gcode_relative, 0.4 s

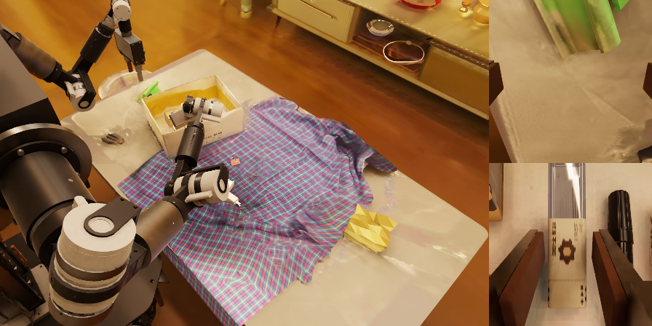R 555 196 30, 31 55 -77, 95 -23 22, 24. L 480 461 132, -4 -2 -100, 0 -100 2, 74. Camera 12 -788 1014, 42 52 -75, 77 -63 0

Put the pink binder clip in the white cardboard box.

T1 G91 G1 X-0.8 Y0.5 Z0.5 A0.0 B0.0 C0.0 S29.1
